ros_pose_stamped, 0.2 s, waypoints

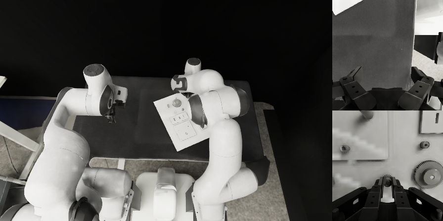R 623 -154 52, 0 -2 -100, -41 91 -1, 14. L 329 243 318, 1 0 -100, -100 0 -1, 85. Camera -122 -15 1177, 48 1 -88, 3 -100 1
right_pose: {position: {x: 0.6225, y: -0.1538, z: 0.0515}, orientation: {x: 0.210, y: -0.978, z: 0.007, w: 0.001}}
right_gripper: {position: 0.0142}
left_pose: {position: {x: 0.3289, y: 0.2427, z: 0.3180}, orientation: {x: -0.706, y: 0.708, z: -0.005, w: 0.004}}
left_gripper: {position: 0.0849}

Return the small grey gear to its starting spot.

right_pose: {position: {x: 0.6195, y: -0.1520, z: 0.0433}, orientation: {x: 0.218, y: -0.976, z: -0.001, w: -0.001}}
right_gripper: {position: 0.0001}
